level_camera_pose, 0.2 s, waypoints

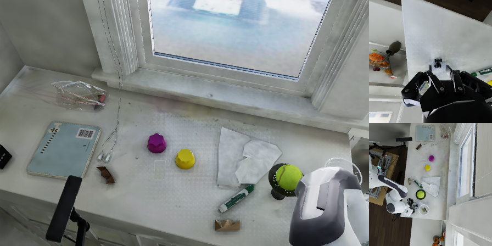R 358 726 256, 0 91 41, -100 0 0, 50. Camera 761, 1 80 60, 100 -1 0
R590681314500591541400500500050

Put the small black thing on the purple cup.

R589682315499590543400500499050
